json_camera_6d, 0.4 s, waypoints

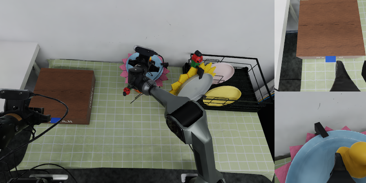R 45 -149 856, 22 -44 87, 95 29 -9, 39. L -348 67 607, -8 -13 99, 99 8 9, 29. Camera 893, 8 -47 -88
{"right": {"position": [0.045, -0.149, 0.856], "rotation": [0.209, -0.852, -0.480, 0.953, 0.286, -0.094], "gripper": 0.039}, "left": {"position": [-0.348, 0.067, 0.607], "rotation": [0.089, -0.989, -0.122, 0.993, 0.078, 0.090], "gripper": 0.029}}

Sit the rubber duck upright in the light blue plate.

{"right": {"position": [0.041, -0.142, 0.874], "rotation": [0.207, -0.849, -0.485, 0.956, 0.281, -0.084], "gripper": 0.033}, "left": {"position": [-0.348, 0.067, 0.607], "rotation": [0.087, -0.989, -0.122, 0.993, 0.077, 0.091], "gripper": 0.030}}
